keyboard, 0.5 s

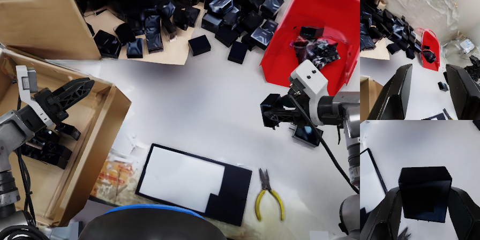R 199 607 240, -63 71 31, 67 30 69, 42. L -179 539 264, 76 7 64, 48 -72 -50, 36. Camera 753, 0 94 33, 100 0 0

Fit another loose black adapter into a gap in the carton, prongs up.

R> a22 r16 w12 i3 e1 j10 x42 L> d21 r7 w8 i3 e1 l9 x1
